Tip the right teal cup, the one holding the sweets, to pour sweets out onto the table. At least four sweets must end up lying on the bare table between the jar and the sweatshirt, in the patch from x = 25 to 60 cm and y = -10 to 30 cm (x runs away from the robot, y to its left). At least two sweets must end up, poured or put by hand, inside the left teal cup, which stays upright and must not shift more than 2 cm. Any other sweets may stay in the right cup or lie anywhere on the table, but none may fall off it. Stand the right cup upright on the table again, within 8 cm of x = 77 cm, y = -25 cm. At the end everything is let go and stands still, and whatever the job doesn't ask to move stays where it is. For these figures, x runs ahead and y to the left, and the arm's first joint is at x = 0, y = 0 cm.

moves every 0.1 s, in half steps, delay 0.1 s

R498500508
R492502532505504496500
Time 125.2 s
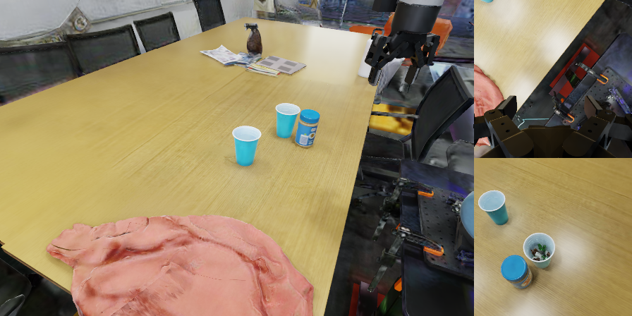C537 R593560400501600499598499520085

R482504570509508491500
R469510615517512486500
R455518662523518483500
R440530704529522479500
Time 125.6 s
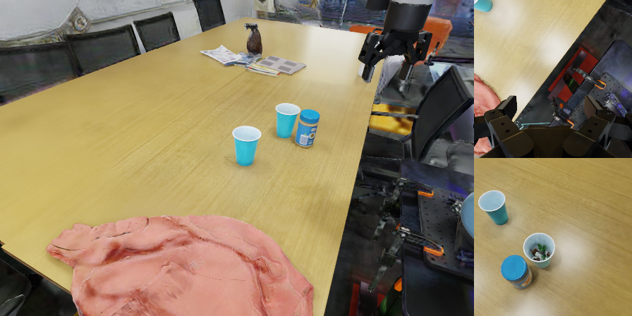C537 R591560407504600503598496517085

R425548739536528476500
R437542691528522481500
R428560709533526481500
R416580723538528480500
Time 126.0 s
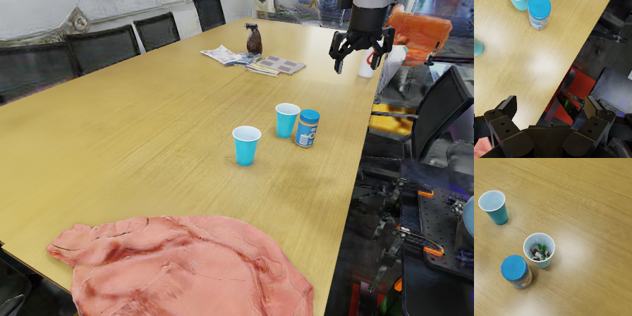C537 R583564432514598514599486506085

R431568679531522485500
R420592698538526484500
R411614706543528484500
R428596663536522488500
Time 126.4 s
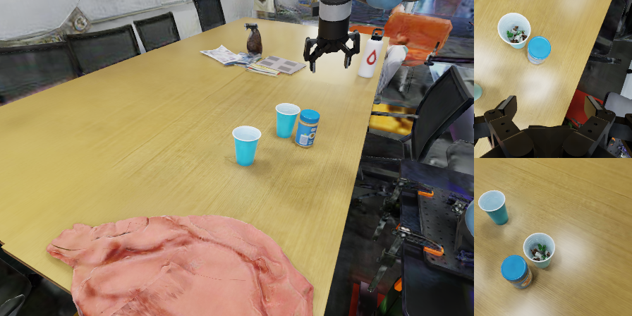C537 R574573456522594527597479493085

R418620672541526488500
R416638668544528490500
R412660671549530490500
R413674660550530491500
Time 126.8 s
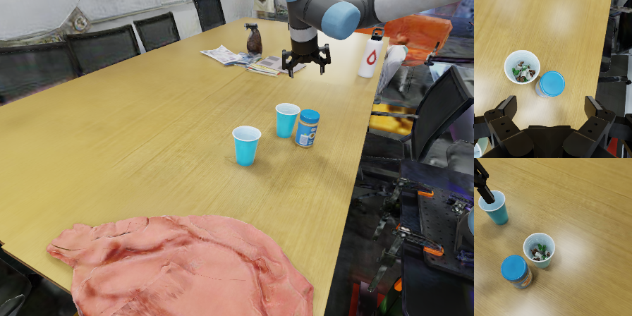C537 R564586478531587539595476478085

R422676640548528492500
R436664611544524494500
R449642582536520497500
R464608553526514498500
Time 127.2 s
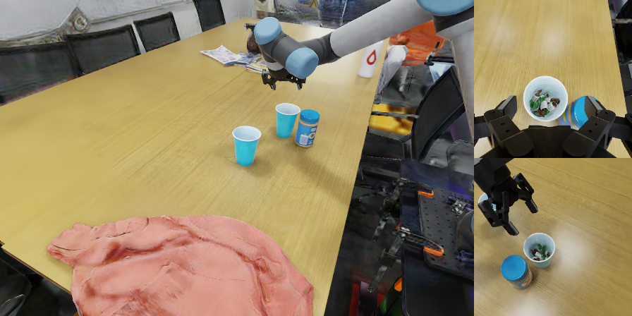C537 R555606496539576552590479463085

R478572532516510500500
R489544517510506499500
R493524508
R496514503
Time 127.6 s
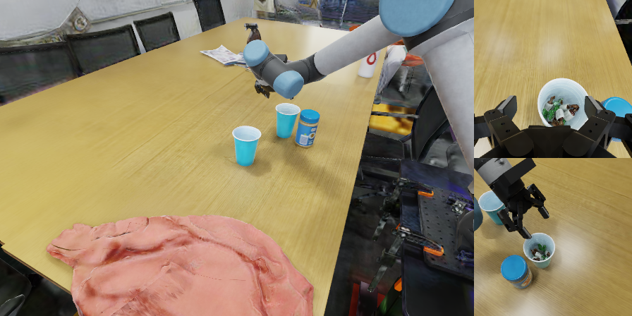C537 R551616501542571556588483457085

R498510499
R498508499
R499506497
hold
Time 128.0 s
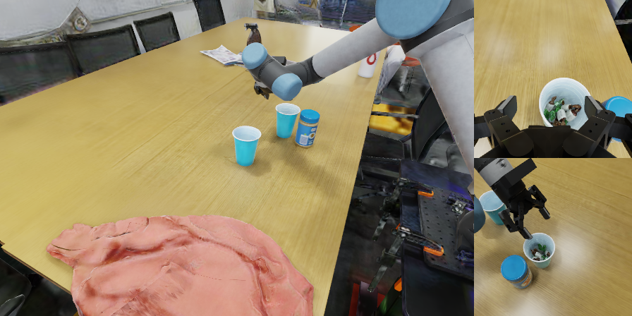C537 R551617502542571557588483456085

hold
hold
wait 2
R500510504499486502491
R500522509499474502491
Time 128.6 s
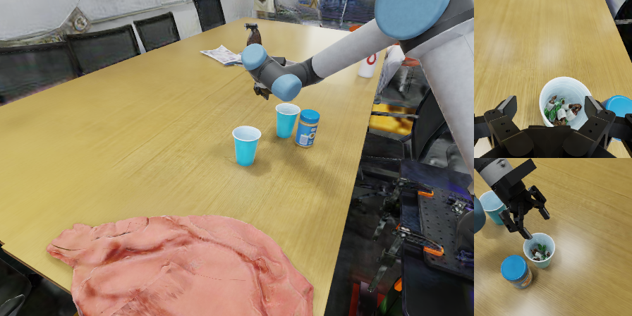C537 R551617502542570557588482456085

R501532512500464500483
R500538513500460500483
R501544514500462500478
R502546513498466499481
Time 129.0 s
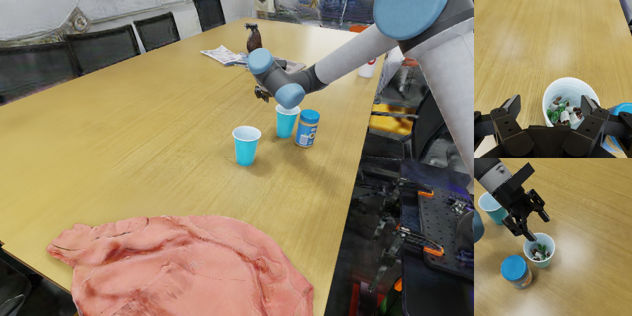C537 R550620503534571562593483468073

R501548510498474499474
R502548508498482499476
R502548508500490500471
R503550506500494500474
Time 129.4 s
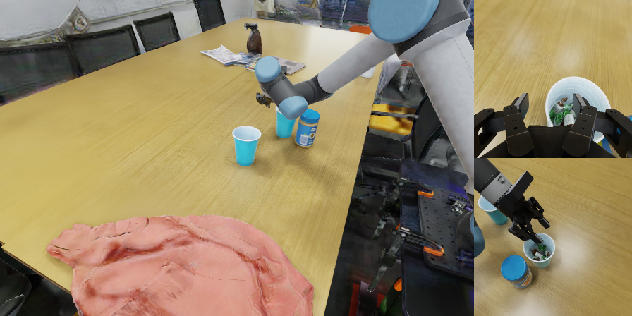C537 R550626504527571565596482479052

R503540506500498500460
R503530504500500500460
R504518502500500500466
R504510502500500500470
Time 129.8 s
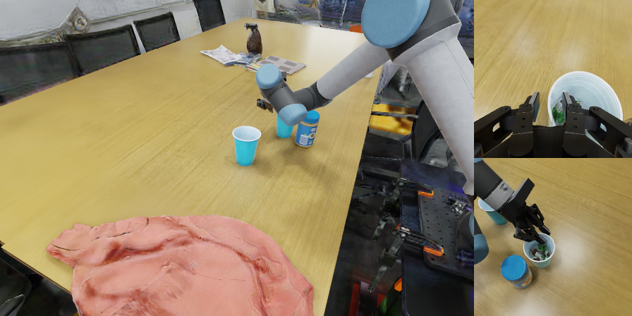C537 R550631504526571566597482481024

R503504504500500500482
R504502502500500500489
R504494502500500500489
R502486501498500499489
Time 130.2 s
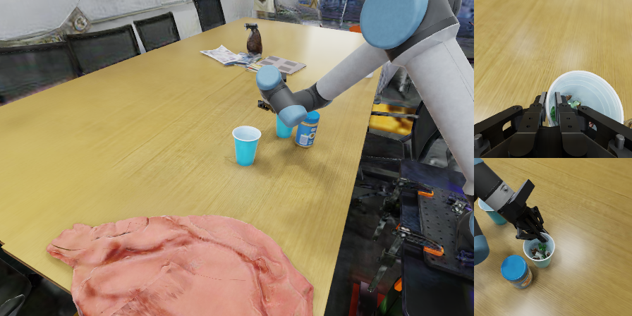C537 R550631505526571566597483481011

R502466501
R502448501
R500418500
R499396502
R499372502
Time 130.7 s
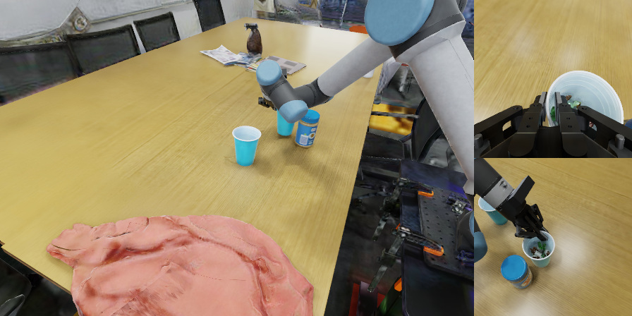C537 R551627504527571565596482481011

R499354502
R499342502
R500334500
R500338500
